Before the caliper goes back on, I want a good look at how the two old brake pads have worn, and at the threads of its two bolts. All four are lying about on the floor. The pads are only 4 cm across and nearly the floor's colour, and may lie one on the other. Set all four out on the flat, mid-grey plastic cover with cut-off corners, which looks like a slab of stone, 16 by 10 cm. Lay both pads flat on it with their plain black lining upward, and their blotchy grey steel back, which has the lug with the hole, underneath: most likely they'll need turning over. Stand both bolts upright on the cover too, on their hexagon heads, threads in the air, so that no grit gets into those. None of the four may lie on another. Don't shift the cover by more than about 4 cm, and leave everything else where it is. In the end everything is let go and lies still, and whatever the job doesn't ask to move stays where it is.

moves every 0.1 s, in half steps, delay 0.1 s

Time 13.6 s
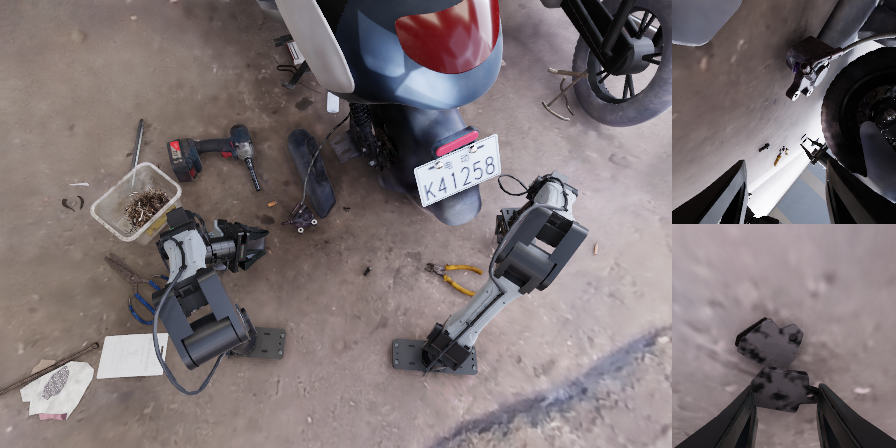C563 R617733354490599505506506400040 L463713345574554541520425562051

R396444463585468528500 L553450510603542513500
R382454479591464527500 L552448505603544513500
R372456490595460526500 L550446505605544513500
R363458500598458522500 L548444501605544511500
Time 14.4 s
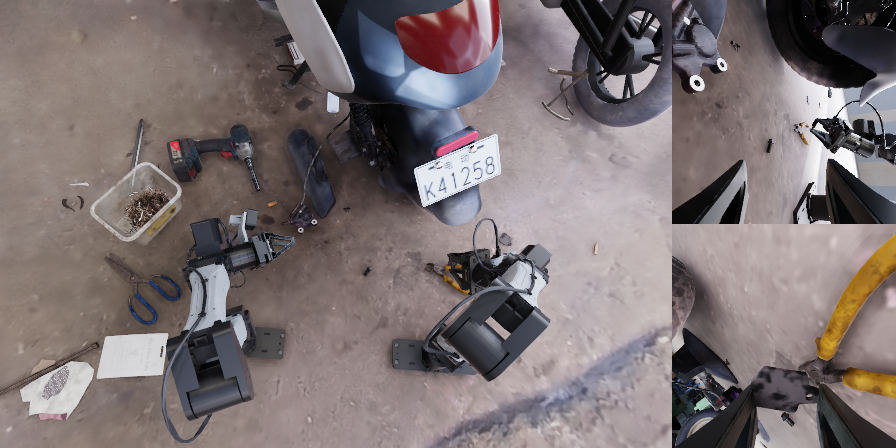C563 R576724337454567558517571432040 L479706341587528542538410480051

R350452492587442515500 L546442478609544512500
R355446483583438514500 L546442472610544510500
R358444475581434514500 L545442470612544508500
R369438469579432513500 L543440468610544508500
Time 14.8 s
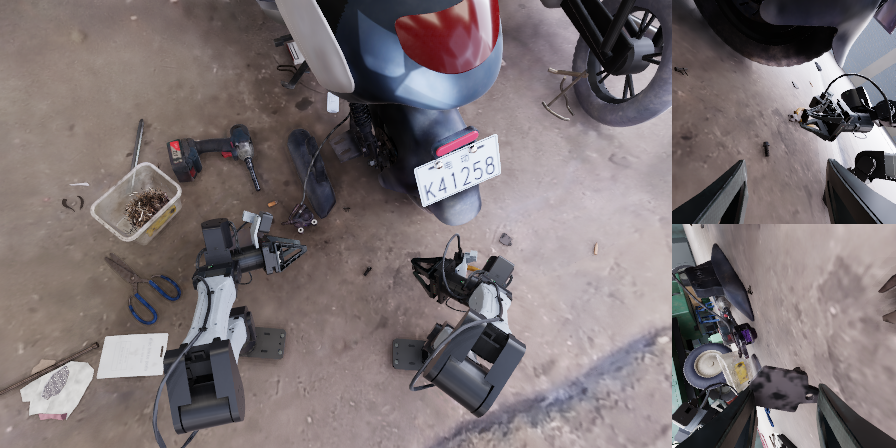C563 R552722333432543559525590464040 L486702338593517532534428439051

R378432466575430513500 L543442466610542506500
R390418466573432513500 L544442462613540504500
R396406465573434511500 L543446458613540502500
R406388466575438511500 L541444457615538501500
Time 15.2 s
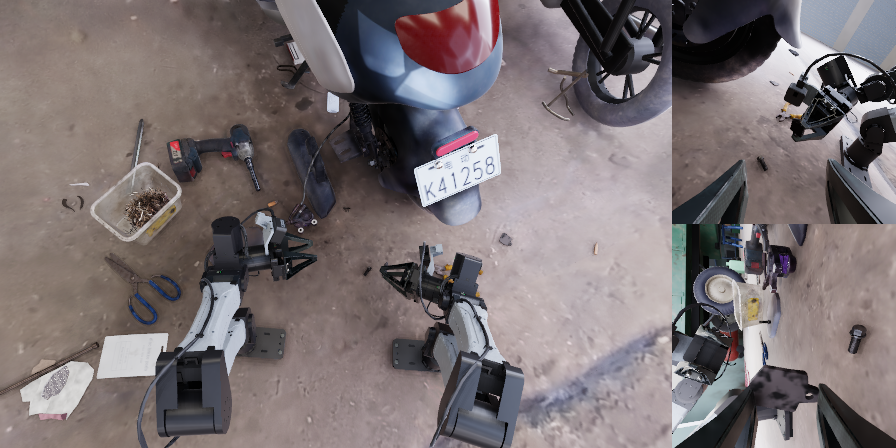C563 R531715326412524540527596503040 L493697333598510518520461410051

R412374469577442511500 L541442457616536497500
R419368476577452515500 L541446455614534494500
R424360483578460517500 L539448453611532490500
R442374498568474516500 L540454461596524490500
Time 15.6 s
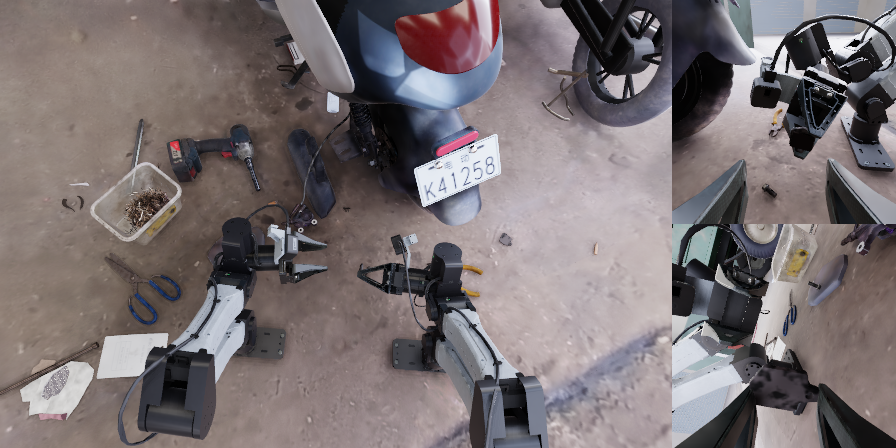C563 R517701320402511515516591538040 L500692326600505502502504400051

R459394506559488515500 L541462470583518488500
R479430507543496512500 L533470485560508491500
R490454503531500509500 L525476498544500492500
R497468504523500507500 L514478504533496493500
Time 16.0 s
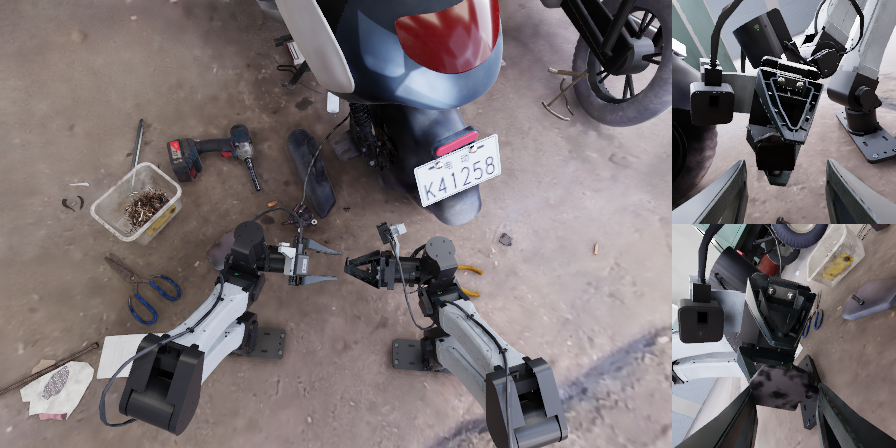C563 R510691320400504507508583555040 L507689321599503490490531405051

R500472502520500505500 L507476505529496492500
R500472500520500505500 L503476505525498492500
R500474498520500505500 L502478502523498493500
R500476498518500505500 L500478500521500493500
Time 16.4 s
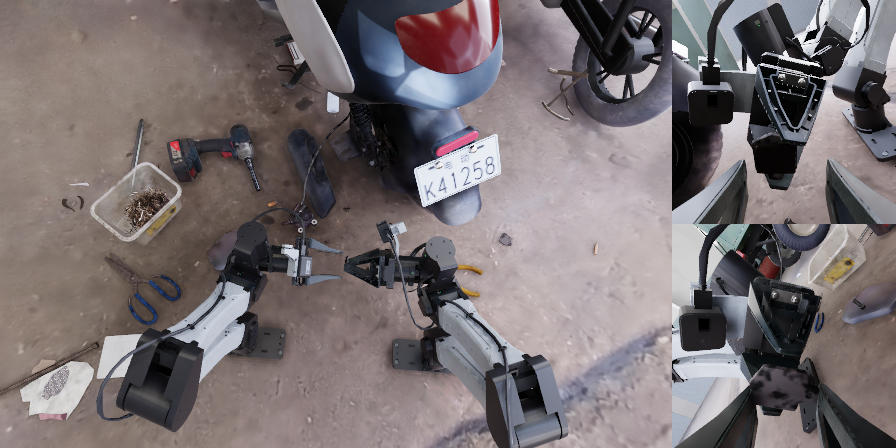C563 R510690320400503508507582557040 L508689321600503492492535407051

R500480498516500504500 L500478500521500493500
R500488500510500501500 L500480498519500495500
R500494500 L500486498513500496500
L500490498508500497500
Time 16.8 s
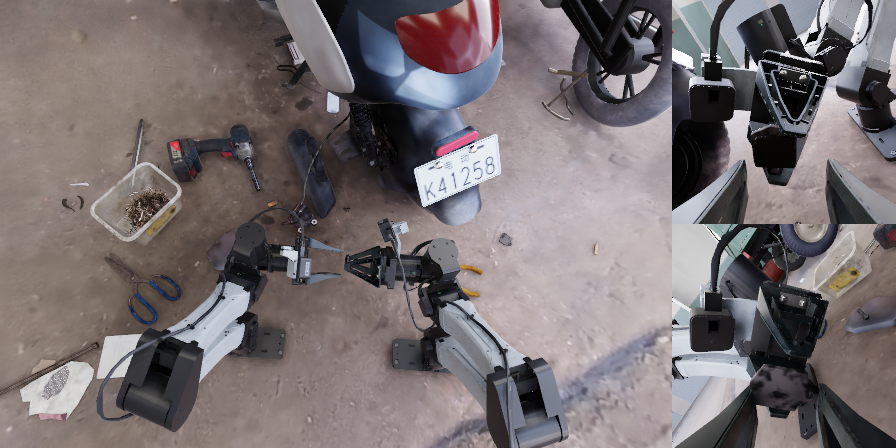C563 R510687320400501508506578562040 L508687321600502493493541409051

L500496500
R500504500
R500504500
hold
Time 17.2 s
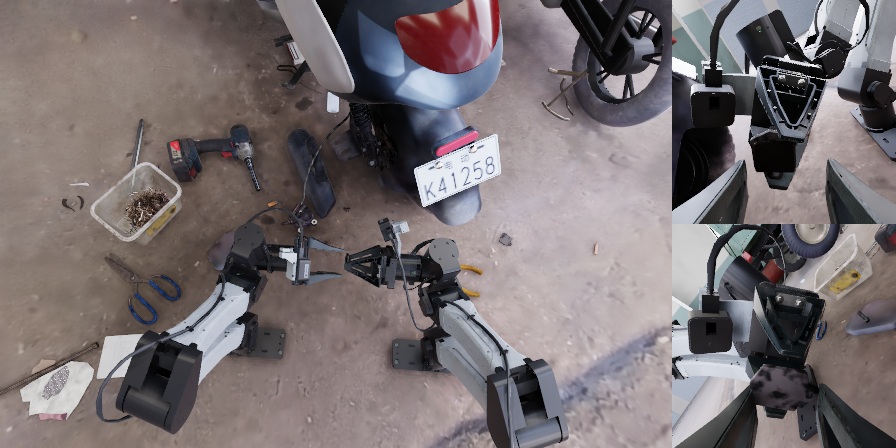C563 R510686320400501508506577563040 L508686321600501493493544411051

hold
hold
hold
hold
